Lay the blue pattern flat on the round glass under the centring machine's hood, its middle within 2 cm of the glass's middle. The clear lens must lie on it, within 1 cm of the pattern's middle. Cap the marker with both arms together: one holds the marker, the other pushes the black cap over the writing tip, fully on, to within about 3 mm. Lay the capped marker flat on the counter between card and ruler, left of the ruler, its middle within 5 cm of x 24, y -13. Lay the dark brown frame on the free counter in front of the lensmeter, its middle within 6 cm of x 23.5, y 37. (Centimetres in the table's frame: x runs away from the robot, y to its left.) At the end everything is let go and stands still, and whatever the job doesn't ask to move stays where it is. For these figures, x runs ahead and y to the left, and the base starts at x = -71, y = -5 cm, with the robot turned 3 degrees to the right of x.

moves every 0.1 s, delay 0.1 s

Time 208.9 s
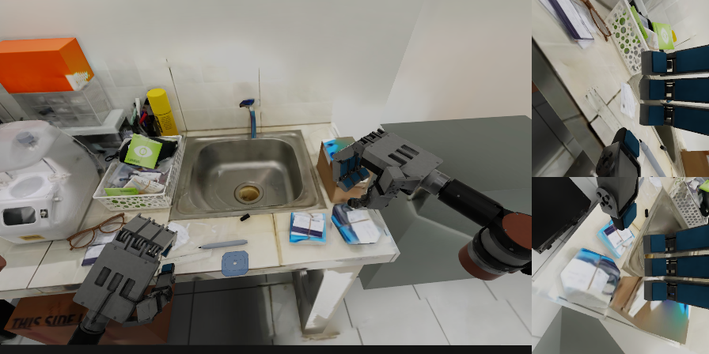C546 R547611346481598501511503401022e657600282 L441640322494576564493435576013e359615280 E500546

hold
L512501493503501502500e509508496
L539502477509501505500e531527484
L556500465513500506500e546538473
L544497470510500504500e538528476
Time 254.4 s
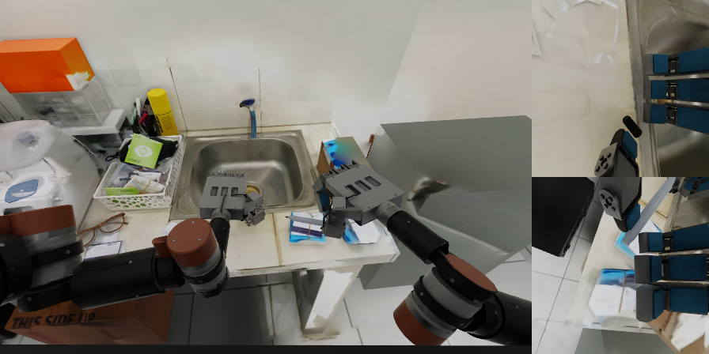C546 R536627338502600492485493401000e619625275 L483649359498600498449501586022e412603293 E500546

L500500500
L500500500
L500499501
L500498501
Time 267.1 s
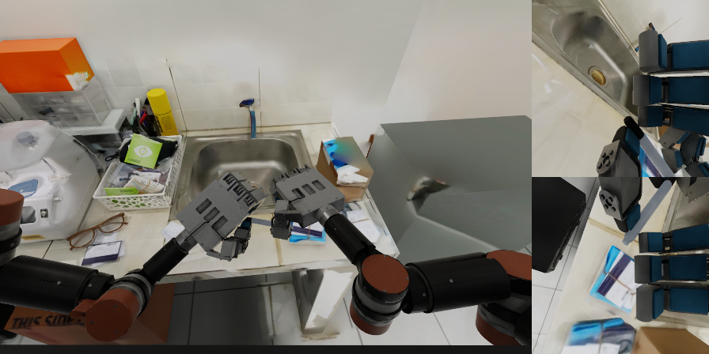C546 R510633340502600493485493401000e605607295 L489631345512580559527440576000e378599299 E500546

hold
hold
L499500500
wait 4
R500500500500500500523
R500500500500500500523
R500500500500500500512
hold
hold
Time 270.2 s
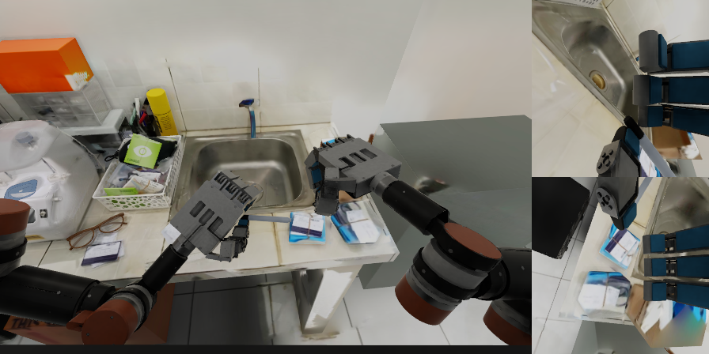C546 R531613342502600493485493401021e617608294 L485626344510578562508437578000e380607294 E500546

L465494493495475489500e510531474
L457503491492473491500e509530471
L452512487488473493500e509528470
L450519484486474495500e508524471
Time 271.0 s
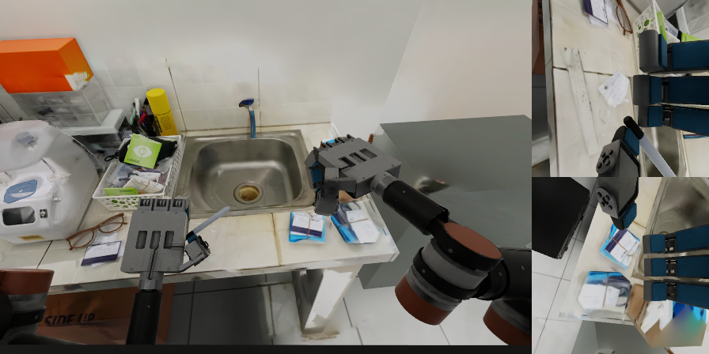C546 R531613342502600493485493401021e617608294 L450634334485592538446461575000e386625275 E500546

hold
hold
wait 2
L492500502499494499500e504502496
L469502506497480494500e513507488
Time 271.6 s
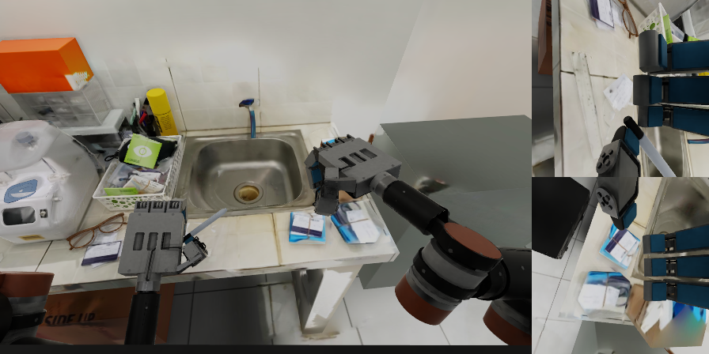C546 R531613342502600493485493401021e617608294 L448634334485592536443462573000e388627272 E500546

L443509503494466490500e521510480
L428520489489456489500e526511474
L432529472487455489500e528509473
L447530463488462491500e523506477
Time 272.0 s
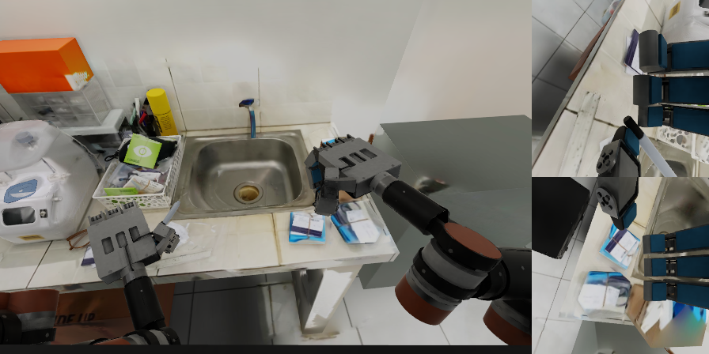C546 R531613342502600493485493401021e617608294 L420642330485598513406482528000e397630265 E500546

L469521471491476495500e514503485
L490509488496492498500e505501494
L498502498
hold
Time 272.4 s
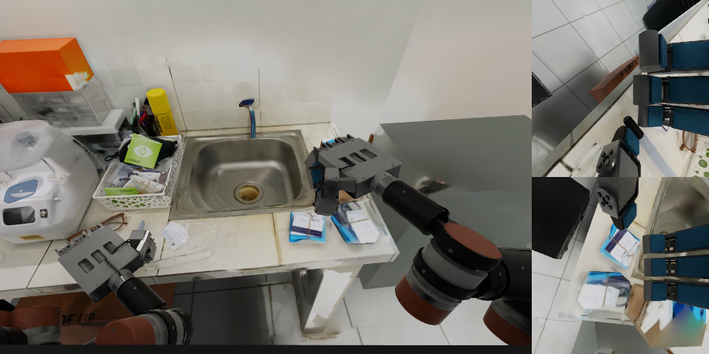C546 R531613342502600493485493401021e617608294 L412647322488599502401488509000e402631260 E500546

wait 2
L501500500
L501501499
hold
L500501500e504502491
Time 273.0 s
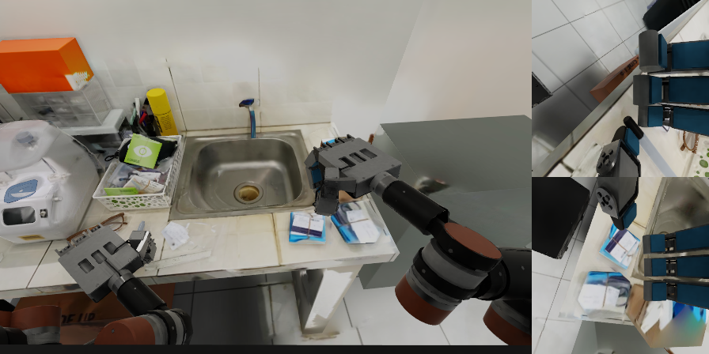C546 R531613342502600493485493401021e617608294 L412648322488599502401488509000e402632259 E500546

L500502500e504503490
L500504499
L500502500
L500502500
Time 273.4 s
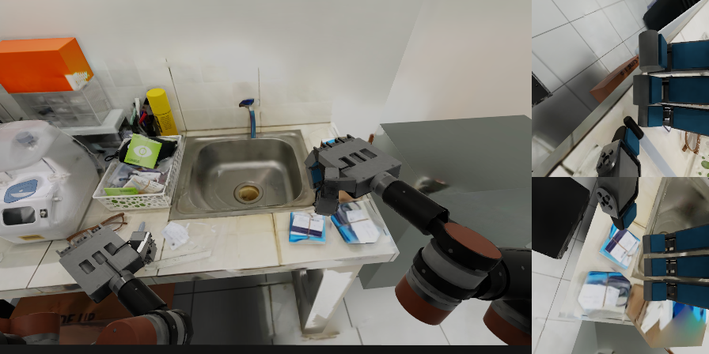C546 R531613342502600493485493401021e617608294 L412649322488599502401488509000e402632257 E500546

L500502500
L500502500
L500500500
hold
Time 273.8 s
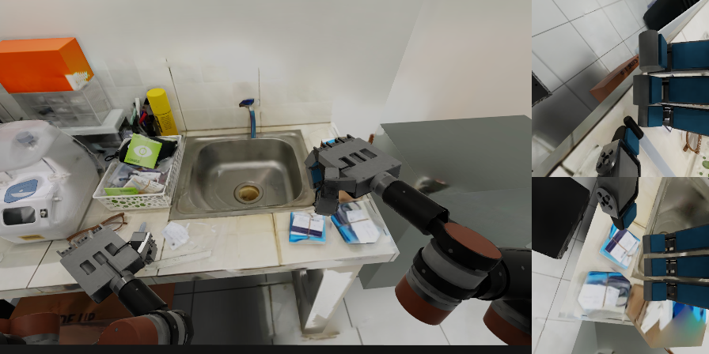C546 R531613342502600493485493401021e617608294 L412649322488599502401488509000e402632257 E500546

L500500500
L501499501
L501498500
hold
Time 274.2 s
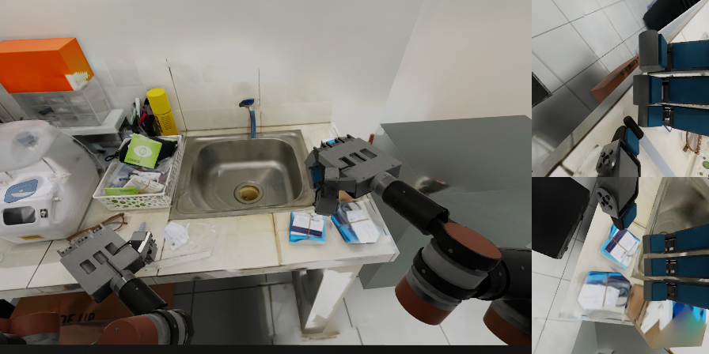C546 R531613342502600493485493401021e617608294 L412649322488599502401488509000e403632257 E500546

hold
hold
L500500500500500500521
L500499500500500500521
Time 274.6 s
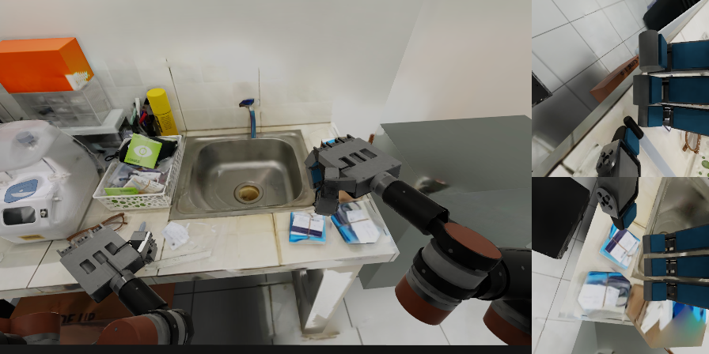C546 R531613342502600493485493401021e617608294 L412649322488599502401488509008e403632257 E500546

L500498500500500500512
L501497500
L500498500
hold
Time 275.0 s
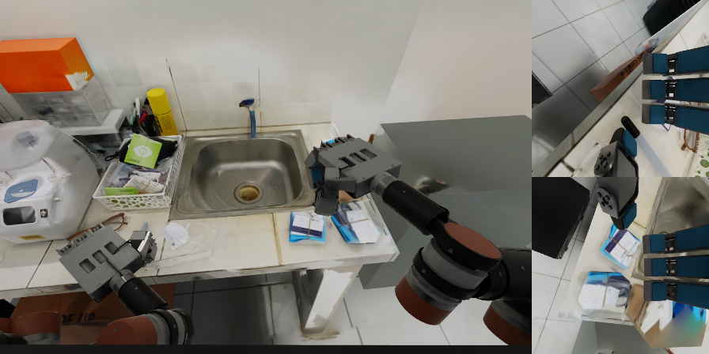C546 R531613342502600493485493401021e617608294 L413648322488599502401488509018e403632257 E500546

hold
hold
hold
hold
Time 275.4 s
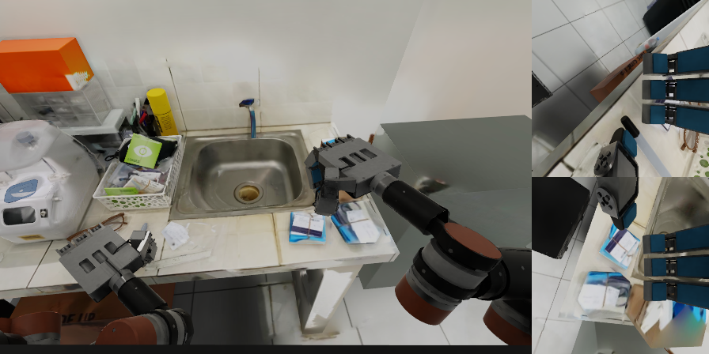C546 R531613342502600493485493401021e617608294 L413648322488599502401488509018e403632258 E500546

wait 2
L500489500
L500478500
L504474501
Re499500500 L504485501e509499496
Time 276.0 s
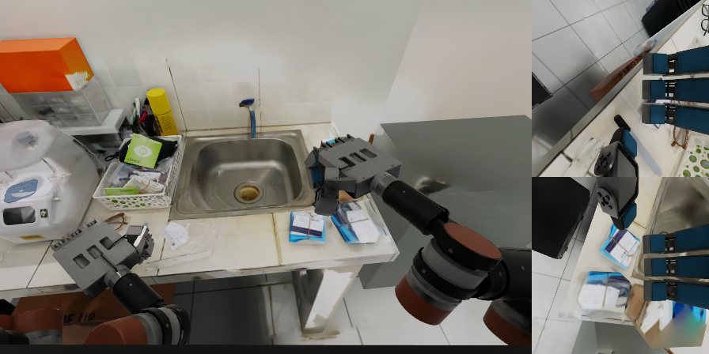C546 R531613342502600493485493401021e617608294 L413640322487599501401487509018e404632258 E500546

Re499500500 L502497501e507502488
Re499499500 Le506502487
Re499499501 Le506502487
Re499499500 Le506502487
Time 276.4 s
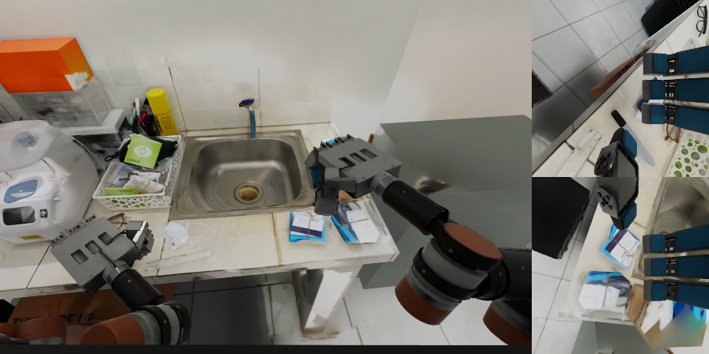C546 R531613342502600493485493401021e617608294 L413639322488599502401488509019e408632254 E500546

Re499500500 Le506501487
Re499500500 Le508501484
Re499499500 Le509501483
Re499499501 Le510500482
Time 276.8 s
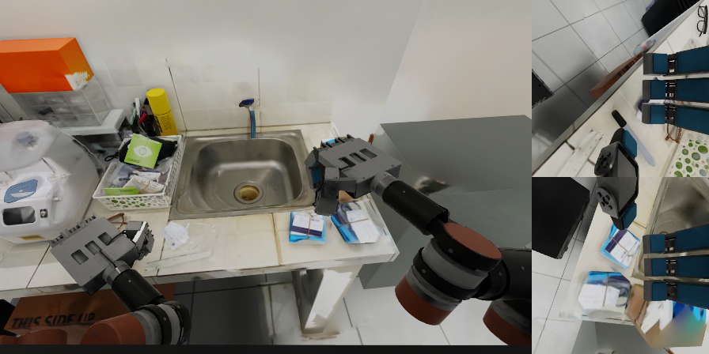C546 R531613342502600493485493401021e617608294 L414639322488599502401488509019e410632250 E500546

Re499499500 Le511500481
Re499500500 Le511499481
Re499500500 Le511499482
Re499499500 Le511498482
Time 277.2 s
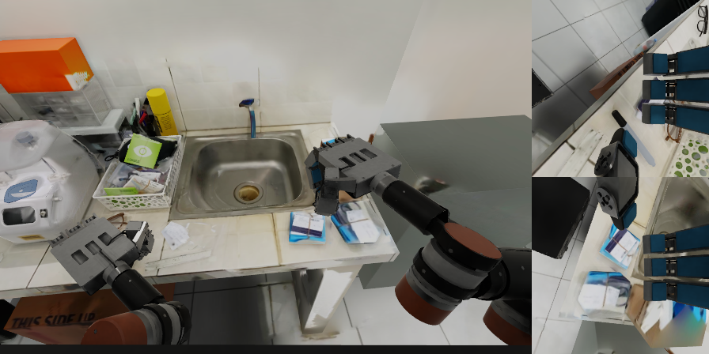C546 R531613342502600493485493401021e617608294 L414639322488599502401488509019e413632245 E500546

Re499499501 Le512497482
Re499500500 Le512497482
Re499500500 Le512496482
Re499499501 Le513495482
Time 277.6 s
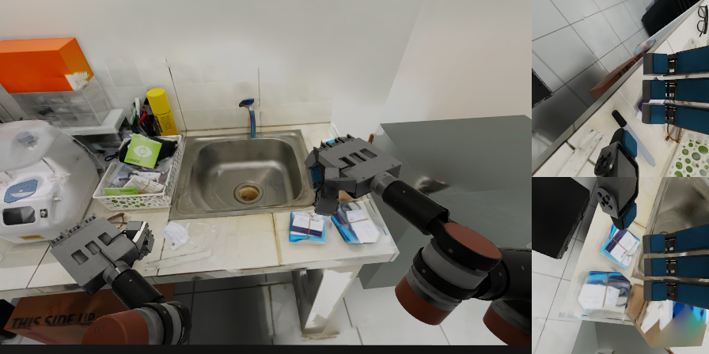C546 R531613342502600493485493401021e617608294 L414639322488599502401488509019e417631240 E500546

Re499499501 Le513495483
Re499500500 Le513494483
Re499500500 Le513494484
hold
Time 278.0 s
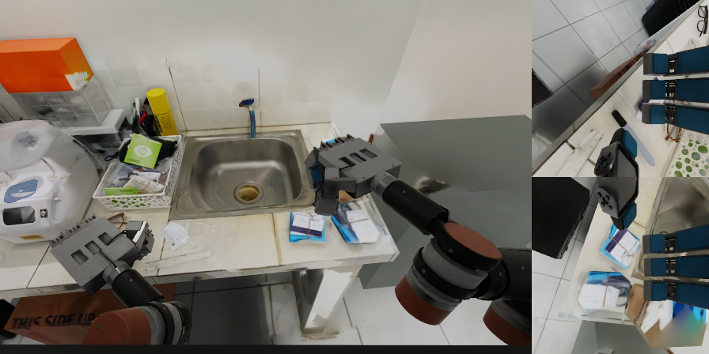C546 R531613342502600493485493401021e617608294 L414639322488599502401488509019e420630235 E500546

hold
hold
hold
hold
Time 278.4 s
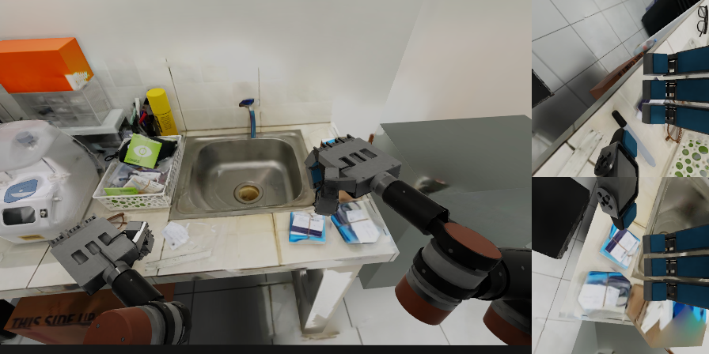C546 R531613342502600493485493401021e617608294 L413639322488599502401488509019e422629234 E500546

hold
hold
hold
hold
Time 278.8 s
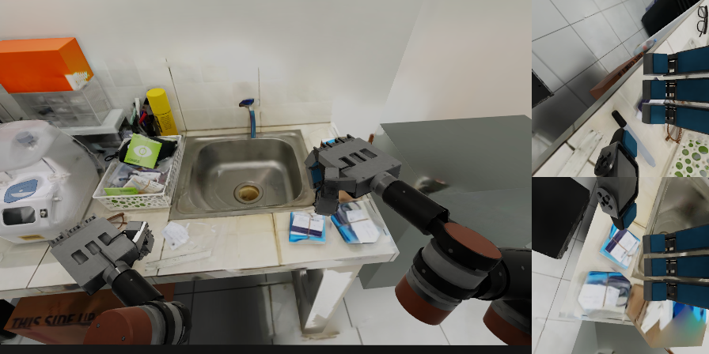C546 R531613342502600493485493401021e617608294 L413639322488599502401488509019e422629233 E500546

hold
hold
hold
hold
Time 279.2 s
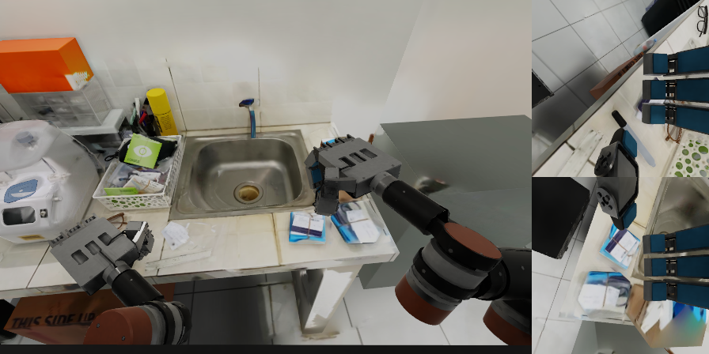C546 R531613342502600493485493401021e617608294 L413639322488599502401488509019e422629233 E500546

hold
hold
hold
hold
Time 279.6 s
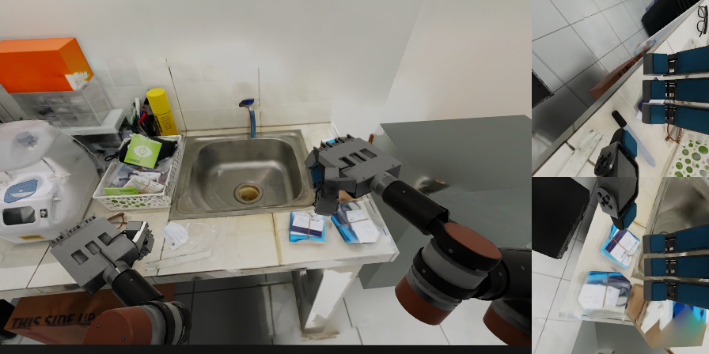C546 R531613342502600493485493401021e617608294 L413639322488599502401488509019e422629233 E500546

hold
hold
hold
hold
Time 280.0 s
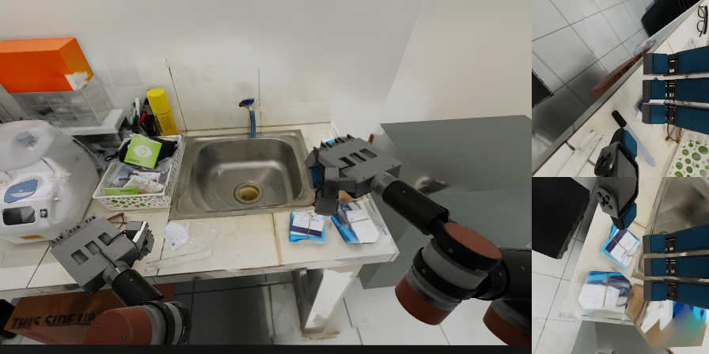C546 R531613342502600493485493401021e617608294 L413639322488599502401488509019e422629233 E500546

done
